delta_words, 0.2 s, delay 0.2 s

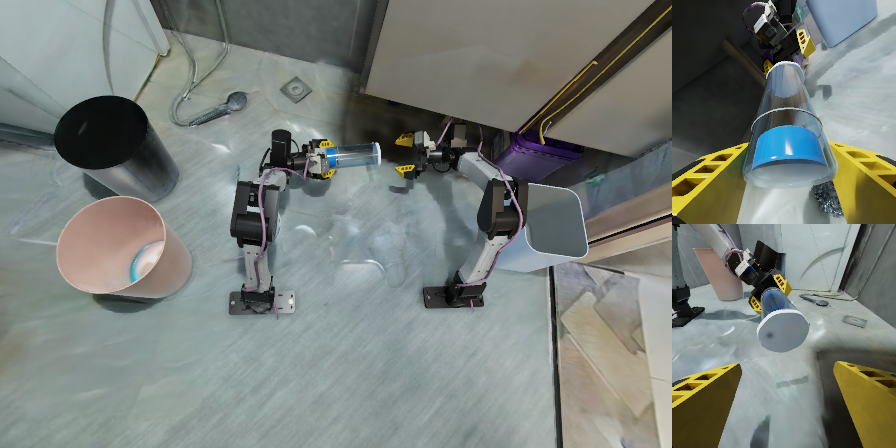R 294 887 576, -97 22 8, 7 -5 100, 94. L 69 898 560, 94 19 29, 11 62 -78, 71. Camera 1045, 9 93 35, 100 -10 0

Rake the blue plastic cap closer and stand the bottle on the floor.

R left 7 near 11 tipnear 2 ccw 3 tipleft 1 L right 17 down 5 away 4 cw 5 tipright 2 close 21
